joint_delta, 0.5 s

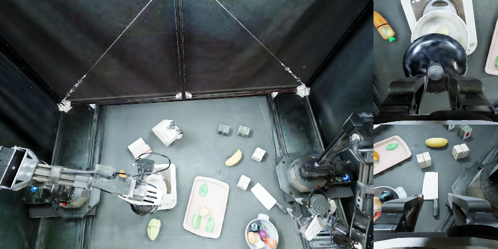R joints 88 -13 49 -27 91 151, -117 -369 124, 55 44 -71, 61 -79 -1, 41. L joints -10 -5 23 0 73 -86, -65 167 151, 0 1 -100, -27 -96 -1, 23. Camera -175 1 1009, 42 -1 -91, -6 -100 -2

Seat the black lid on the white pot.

R500500500500500500501 L553517474502505546486
